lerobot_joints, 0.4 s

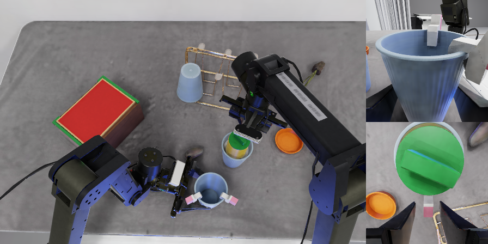R joints 24 113 103 -77 1 -128, 359 -156 125, -1 0 -100, 48 88 -1, 32. L joints -39 123 34 69 64 19, 186 -51 47, -25 -96 -14, -97 25 1, 69. Camera 1 -6 864, 44 3 -90, 2 -100 -3
{"right_j1.pos": 23.7, "right_j2.pos": 113.1, "right_j3.pos": 102.8, "right_j4.pos": -77.1, "right_j5.pos": 0.6, "right_j6.pos": -127.9, "right_grip.pos": 33, "left_j1.pos": -39.2, "left_j2.pos": 123.2, "left_j3.pos": 34.4, "left_j4.pos": 69.1, "left_j5.pos": 64.0, "left_j6.pos": 19.4, "left_grip.pos": 73}

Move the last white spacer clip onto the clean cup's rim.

{"right_j1.pos": 23.7, "right_j2.pos": 112.7, "right_j3.pos": 100.4, "right_j4.pos": -74.4, "right_j5.pos": 0.7, "right_j6.pos": -127.9, "right_grip.pos": 34, "left_j1.pos": -39.2, "left_j2.pos": 123.2, "left_j3.pos": 34.4, "left_j4.pos": 69.1, "left_j5.pos": 64.0, "left_j6.pos": 19.4, "left_grip.pos": 29}
